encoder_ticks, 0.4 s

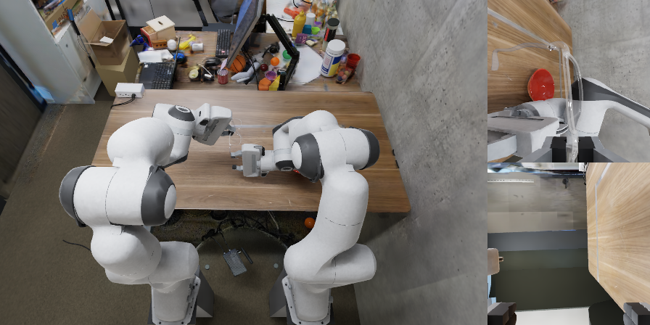R joints 1 27 10 -133 97 100 -23, 450 32 160, 0 100 -4, -3 -4 -100, 78. L joints 3 -4 -10 -136 -78 114 86, 478 40 327, 7 -90 -42, -4 -42 90, 7. Camera -185 -1 1176, 53 -1 -85, 0 -100 1
2057,2356,2161,536,3147,3185,1782,78,2082,2001,1932,498,1158,3346,3027,7

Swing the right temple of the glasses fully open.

2061,2316,2164,474,3165,3202,1734,78,2082,2001,1932,498,1158,3346,3027,0
